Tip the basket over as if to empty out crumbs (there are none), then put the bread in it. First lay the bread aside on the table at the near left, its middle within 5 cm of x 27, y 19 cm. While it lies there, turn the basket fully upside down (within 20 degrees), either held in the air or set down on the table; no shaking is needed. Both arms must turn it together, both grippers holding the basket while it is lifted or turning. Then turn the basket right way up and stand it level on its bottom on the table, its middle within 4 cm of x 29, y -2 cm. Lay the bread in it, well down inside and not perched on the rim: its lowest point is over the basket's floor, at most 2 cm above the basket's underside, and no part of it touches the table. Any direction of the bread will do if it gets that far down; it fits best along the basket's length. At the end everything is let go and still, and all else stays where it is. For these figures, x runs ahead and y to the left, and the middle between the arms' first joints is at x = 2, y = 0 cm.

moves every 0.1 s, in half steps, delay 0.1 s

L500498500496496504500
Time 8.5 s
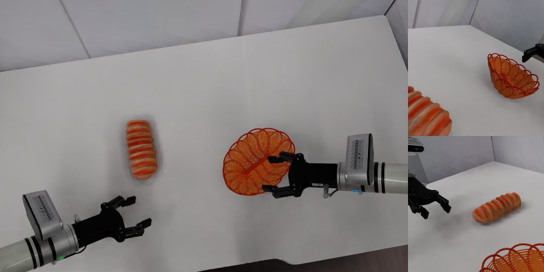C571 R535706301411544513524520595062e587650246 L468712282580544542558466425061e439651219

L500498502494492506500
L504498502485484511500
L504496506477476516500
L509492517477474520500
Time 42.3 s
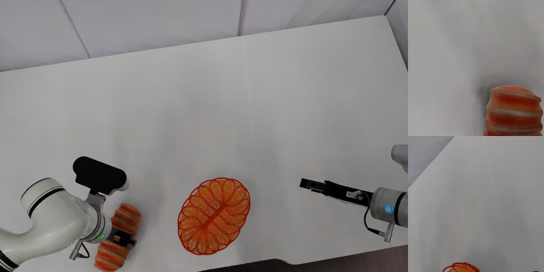C571 R554701294436568536571570494035e630600243 L457715269505600498594495465052e416628235

L615440524504524504490
L629458523502524502490e607504576
L631468523502522504490e620504566
L631482523502522504490
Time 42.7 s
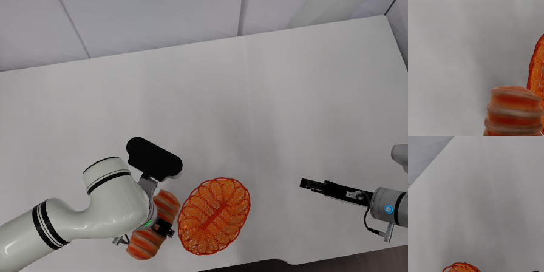C571 R554701294436568536571570494035e630600243 L479704274502600500588498453052e431625249

L631488525504524504490
L609498522504524504490
L593506516504524502490
L557512510502514502490
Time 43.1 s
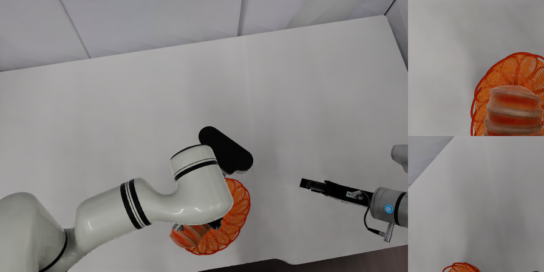C571 R554701294436568536571570494035e630600243 L501703279498600502580502440052e452623258

L534514504502506500490
L512508501
L506502500e506490504
Le504488506
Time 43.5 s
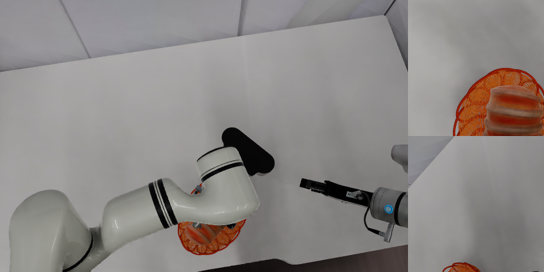C571 R554701294436568536571570494035e630600243 L507705280498600503577503437052e459623258

L504498498
L502498496
L502500496
L502500496
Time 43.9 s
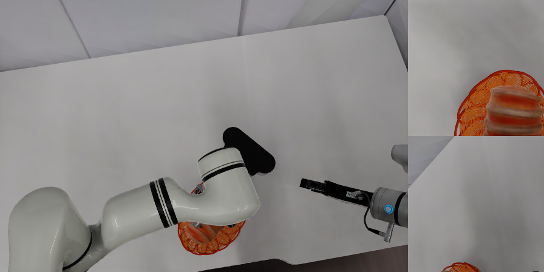C571 R554701294436568536571570494035e630600243 L507705280498600503577504437052e459622259

hold
hold
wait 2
L500522500
L500540500
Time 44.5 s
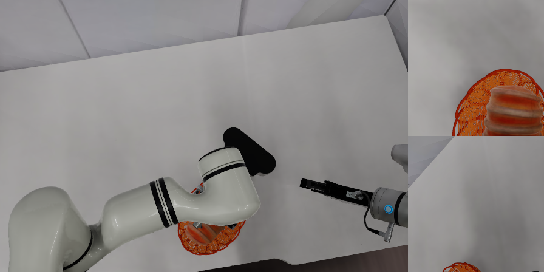C571 R554701294436568536571570494035e630600243 L507706280498600503577503437051e459622259

L498544500
L498526502
L498522502e504494504
L498524504e504490504
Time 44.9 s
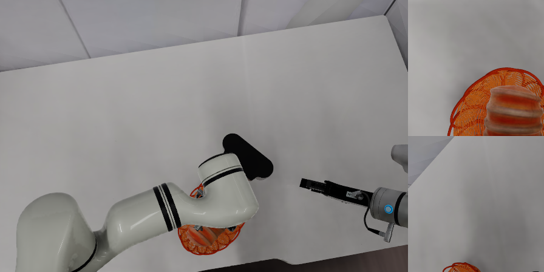C571 R554701294436568536571570494035e630600243 L507713279498600502577503437051e460624257

L500520504
L500516502
L500514498
L500514500
